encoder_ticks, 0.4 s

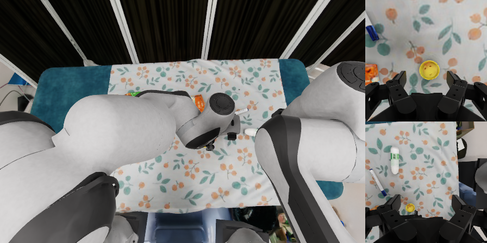R joints 0 -40 1 -153 -1 112 46, 328 -251 309, -3 -2 -100, -100 0 3, 85. L joints -15 19 -24 -133 16 150 -9, 404 -87 83, 3 0 -100, -100 -3 -3, 69. Camera 156 -6 870, 36 4 -93, 9 -100 -1
2045,1595,2061,306,2040,3318,2567,85,1876,2259,1779,536,2235,3755,1950,69

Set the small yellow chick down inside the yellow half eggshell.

2045,1595,2061,306,2040,3318,2567,85,1903,2180,1743,530,2148,3682,2020,85
